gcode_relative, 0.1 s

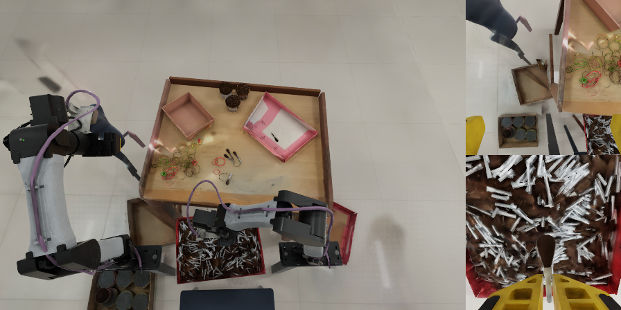R 73 -25 -20, 0 -3 -100, 100 2 0, 6. L 272 346 306, 47 -3 -88, -1 -100 2, 94. Camera -107 -20 970, 46 -3 -89, -2 -100 2

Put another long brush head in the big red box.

T1 G91 G1 X-8.7 Y-1.2 Z-17.4 A-0.2 B0.2 C0.3 S0.0
